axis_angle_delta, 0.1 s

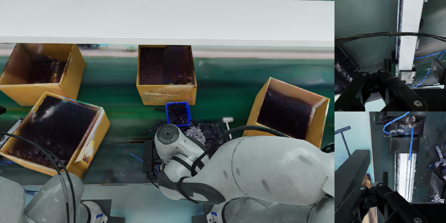R 208 -61 88, 0 -8 -100, 100 1 0, 64. L 314 762 88, -26 12 -96, -42 -91 0, 64. Camera -8 -11 942, 50 -4 -87, -2 -100 3

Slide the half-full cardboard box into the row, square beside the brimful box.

right position: 1.3 -0.6 -0.2; rotation: 0.45 0.68 -0.57 1.0; gripper: 2.4
left position: 0.0 -0.1 0.4; rotation: -0.77 -0.25 0.59 2.6; gripper: 2.4
